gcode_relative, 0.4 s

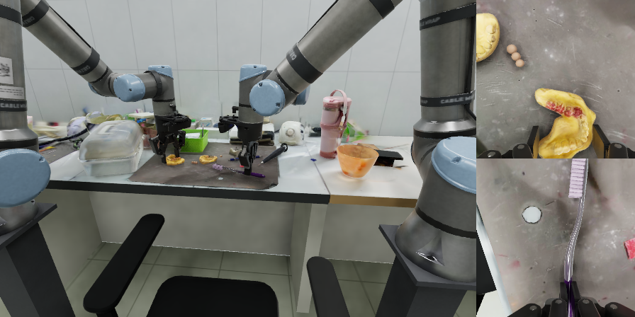R 288 -89 22, 1 3 -100, 97 -26 0, 8. L 378 204 14, 0 0 -100, -82 57 0, 56. Camera -430 -129 377, 91 9 -40, 10 -99 0

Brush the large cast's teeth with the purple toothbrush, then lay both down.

T1 G91 G1 X-0.4 Y-0.1 Z0.5 A0.0 B0.0 C0.0 S3.5
T2 G91 G1 X0.0 Y0.3 Z0.2 A0.0 B0.0 C0.0 S22.1
